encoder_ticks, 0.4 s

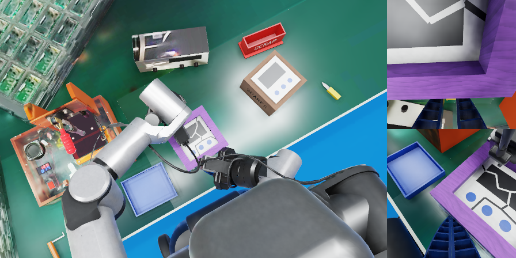R joints 29 -19 27 -131 158 -54 56, 204 -48 69, 43 51 -75, 76 -65 0, 0. L joints -74 14 -79 -62 -121 -68 16, 420 -26 60, 19 1 -98, -7 100 0, 17. Camera 179 2 1071, 14 -8 -99, -49 -87 0
2373,1834,2361,563,3847,1438,2682,0,1207,2208,1149,1344,667,1272,2235,17

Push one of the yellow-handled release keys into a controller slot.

2374,1835,2359,561,3848,1444,2682,0,1207,2210,1147,1338,666,1271,2230,0
